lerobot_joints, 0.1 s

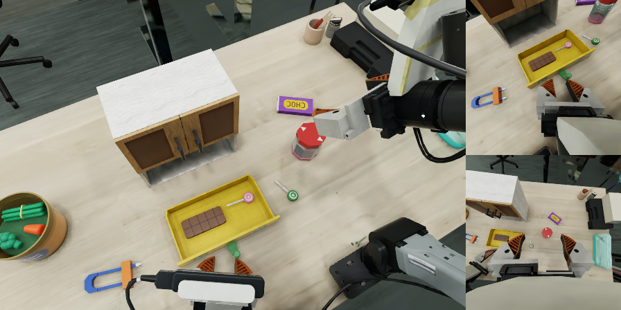R joints -4 49 70 -66 -6 -7, 239 -247 281, 70 6 -71, 9 -100 1, 108. L joints -87 65 10 -4 -41 -40, 134 43 22, 68 -36 -64, -53 -84 -11, 40. Camera 66 58 659, 41 -21 -89, -46 -89 0
{"right_j1.pos": -4.1, "right_j2.pos": 49.4, "right_j3.pos": 69.6, "right_j4.pos": -66.0, "right_j5.pos": -5.9, "right_j6.pos": -6.8, "right_grip.pos": 100, "left_j1.pos": -87.2, "left_j2.pos": 64.9, "left_j3.pos": 10.5, "left_j4.pos": -3.9, "left_j5.pos": -41.4, "left_j6.pos": -39.9, "left_grip.pos": 37}

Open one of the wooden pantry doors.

{"right_j1.pos": -4.1, "right_j2.pos": 49.4, "right_j3.pos": 69.6, "right_j4.pos": -66.0, "right_j5.pos": -5.9, "right_j6.pos": -6.8, "right_grip.pos": 100, "left_j1.pos": -90.3, "left_j2.pos": 56.9, "left_j3.pos": 16.1, "left_j4.pos": -14.7, "left_j5.pos": -44.0, "left_j6.pos": -43.6, "left_grip.pos": 37}
